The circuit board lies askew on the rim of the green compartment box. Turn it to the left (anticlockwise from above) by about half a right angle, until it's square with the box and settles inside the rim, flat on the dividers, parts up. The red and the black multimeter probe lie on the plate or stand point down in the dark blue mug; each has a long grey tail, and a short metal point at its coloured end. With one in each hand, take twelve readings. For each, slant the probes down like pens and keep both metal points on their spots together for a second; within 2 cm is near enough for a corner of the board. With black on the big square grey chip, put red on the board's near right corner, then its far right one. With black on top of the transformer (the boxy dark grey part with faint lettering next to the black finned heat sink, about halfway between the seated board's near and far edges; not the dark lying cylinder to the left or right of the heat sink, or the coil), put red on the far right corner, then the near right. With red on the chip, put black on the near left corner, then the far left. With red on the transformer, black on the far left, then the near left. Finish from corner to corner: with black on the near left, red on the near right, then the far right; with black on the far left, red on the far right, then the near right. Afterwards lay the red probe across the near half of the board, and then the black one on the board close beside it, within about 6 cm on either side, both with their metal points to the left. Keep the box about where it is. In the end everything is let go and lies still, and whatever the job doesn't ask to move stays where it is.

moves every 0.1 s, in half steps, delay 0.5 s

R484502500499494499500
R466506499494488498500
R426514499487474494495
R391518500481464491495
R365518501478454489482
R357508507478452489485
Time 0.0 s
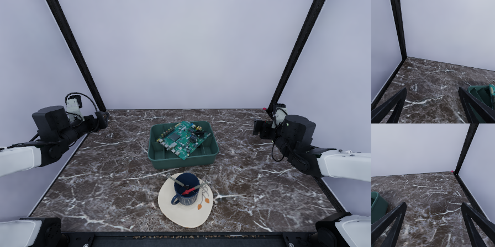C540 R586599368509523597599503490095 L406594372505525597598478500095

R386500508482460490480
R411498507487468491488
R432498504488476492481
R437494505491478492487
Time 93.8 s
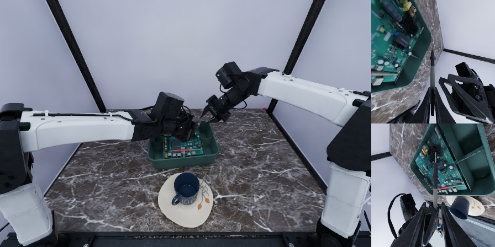C540 R517594365441578520563560450026 L512594356565551556529415544007

L499504499
L499504499
L499504499
L499504499
L500504497
R493510502 L499504499
R485520505499496499500 L499504499
R479530508497496497500 L500504497
R475534510497494497500 L499504499
R481528507497494497500 L499504499
R485518505 L499504499
R490506505 L500504497
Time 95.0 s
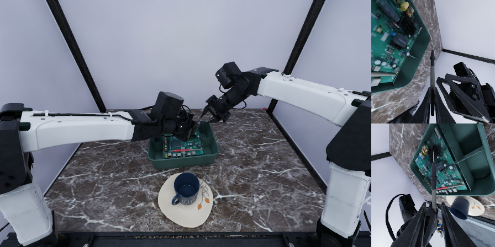C540 R517594365441578519563560450026 L512594356566551556529415543007

R493504502 L499504499
R493502502 L499504499
R495500503 L499504499
R495500503 L499504499
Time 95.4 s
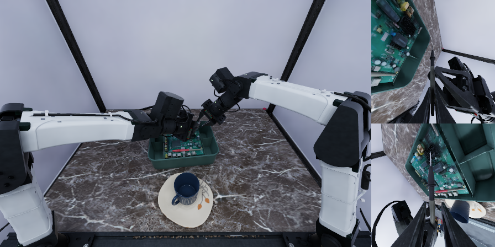C540 R514600366442580516565557449026 L512594356566551556529415543007

R495500503
R496498502
R497498503
R496498502
hold
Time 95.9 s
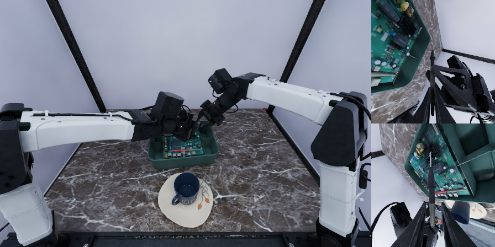C540 R513601366442580516565557449026 L512594356566551556529415543007

hold
hold
hold
hold
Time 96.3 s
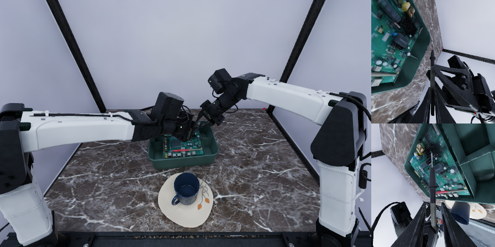C540 R513601366442580516565557450026 L512594356565551556529415544007

hold
R501502499499500499474
R501502499499500499474
R501502499499500499486
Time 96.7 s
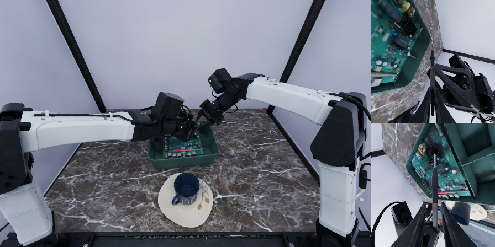C540 R513600367442580517565558451026 L512594356565551556529415544007

R500500497500500500490
R500500497500500500490 L501500499499502501520
R500500497500500500490 L501500499499502501520
L501500499499502501518
hold
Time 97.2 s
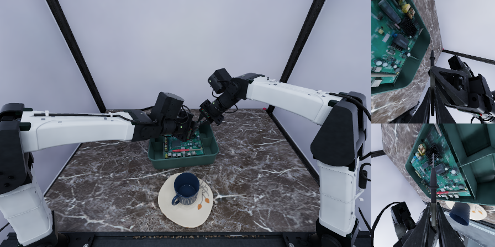C540 R513600367442580517565558451011 L512594356565551556529415544007

hold
L501496501
L503494503
L503494503
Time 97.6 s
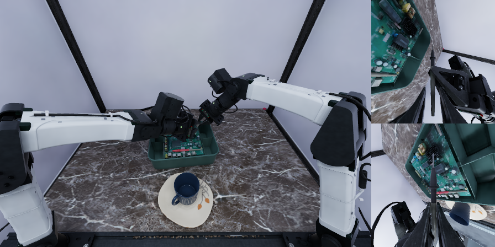C540 R512600367442580516566558451011 L512594356565551556529415544026

L503492503
L493486496
L484482488503500497500
L463470473504500496500
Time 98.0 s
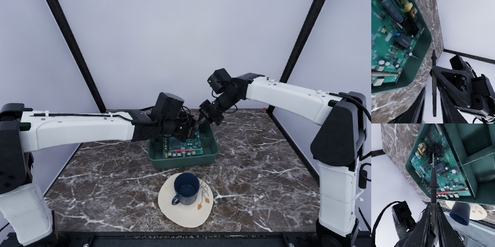C540 R512600366442580516566558451011 L512595355565552555530416545026

L442458457505500494500
R499498501504492498490 L403452462507492493500
R497500500510486498490 L377450476508484491500
R491506498524466491490 L353468498507474493500
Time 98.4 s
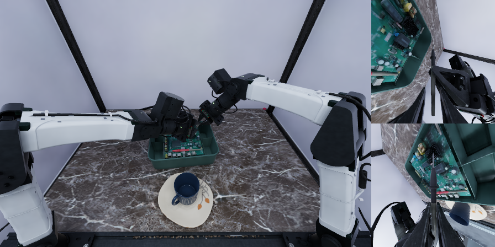C540 R512601366442580516566558451011 L512594355565552555530416544026

R486512495536450489490 L337486516507466495500
R478520494550430483490 L330500526505462497500
R473528492561416479490 L330502526505462497500
R474524496561418479490 L341500525507464495500
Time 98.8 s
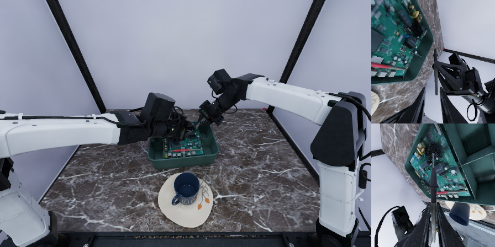C540 R512601366442580516567558453011 L502590349565551556529415544026

R480526501558426479490 L351500523507466495500
R488522505547444483490 L388502515504474496500
R492522509537456485490 L418506508503482497500
R493520507533462487490 L456508501500490500500
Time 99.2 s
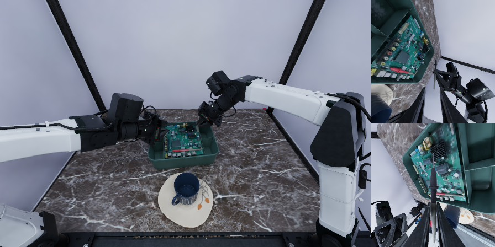C540 R510602365442580515578560483011 L478589351557550566521414546026

R492518506533462487490 L477514496
R486526504541450483490 L487514497
R483530501548438481490 L488514495
R482528503548438481490 L488514495
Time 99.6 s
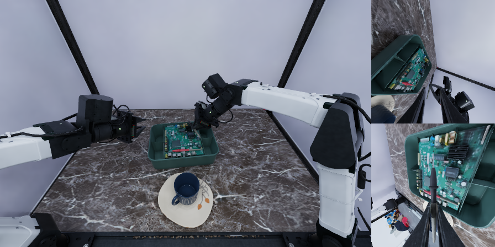C540 R507604363442580514581556518011 L460587354547546575512412547026

R483526504544444483490 L490512496
R488524508536456484490 L491508498
R491526508529464485490 L494502500
R489532506530462484490
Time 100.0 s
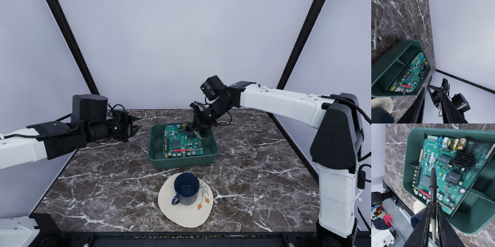C540 R505606362443581515576545546011 L457587355545546576511412547026

R488534505535456485490
R482540503547438480490
R477546501559422475490
R475544502562418475490
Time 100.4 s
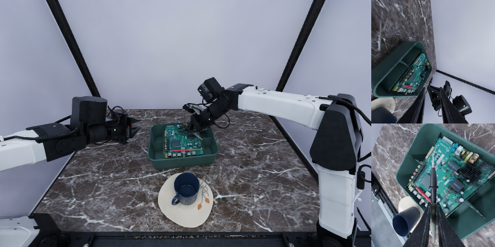C540 R503606361443581516564531571011 L455589354544547576511413547026

R475544502562420475490
R483538504550436480490
R488534508539452483490
R494528510526470488490
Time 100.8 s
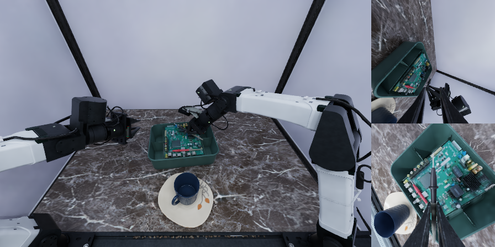C540 R501608361444581516545513588011 L455589354544547576511413548026

R495526509515484492490
R496526507508492494490
R498524506504496493490
R498522506502498494490
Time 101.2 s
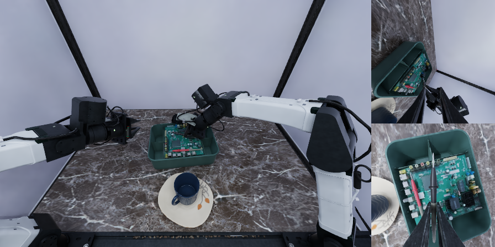C540 R499612359444581517513487598011 L455589354544547576511413548026

R499522504
R499520504
R499512504
R500502503
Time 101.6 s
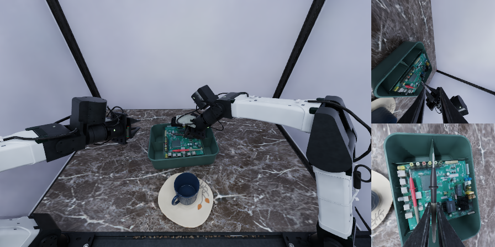C540 R498612360444581519506481598011 L455589354544547576511413548026

R499498501
R499494501
R499494501
R499496501
